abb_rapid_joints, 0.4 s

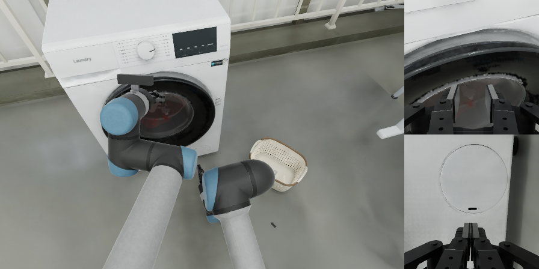R joints -181 -18 96 -74 90 -90, 729 -126 104, 100 -2 -7, -7 0 -100, 1. L joints -209 -74 89 -160 -82 -4, 742 37 712, 78 -27 -57, -34 -94 -2, 27. Camera 155 31 1273, 55 -17 -82, -29 -96 0
T_ROB_R: MoveAbsJ [-180.9,-18.3,96.1,-73.9,90.1,-90.2], vmax, fine, tool0;
T_ROB_R: g_MoveTo 1.1;
T_ROB_L: MoveAbsJ [-208.6,-73.9,89.4,-160.4,-82.1,-4.1], vmax, fine, tool0;
T_ROB_L: g_MoveTo 27.5;

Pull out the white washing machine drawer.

T_ROB_R: g_MoveTo 0.0;
T_ROB_L: MoveAbsJ [-208.5,-78.1,95.8,-173.1,-67.0,25.7], vmax, fine, tool0;
T_ROB_L: g_MoveTo 81.6;
